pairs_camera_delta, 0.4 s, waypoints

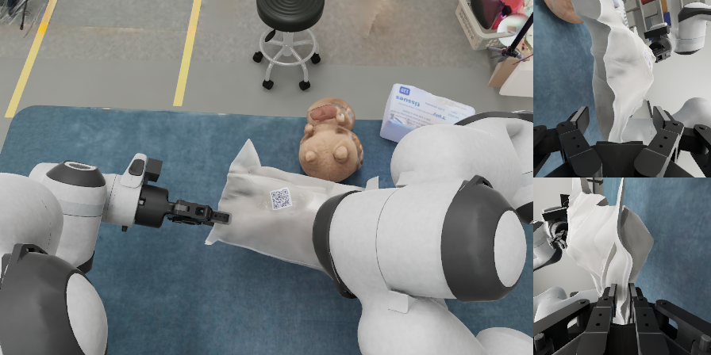R 229 101 873, -93 26 26, 35 39 86, 13. L -87 81 849, 94 22 27, 30 -16 -94, 72. Camera 1009, 0 -44 -90

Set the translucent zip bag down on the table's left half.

R: position x=-1 y=-1 z=-1 rotation rx=+0.3 ry=-0.3 rz=+0.2 grip=-13 | L: position x=+8 y=+4 z=+4 rotation rx=-0.5 ry=-1.8 rz=+0.2 grip=-60
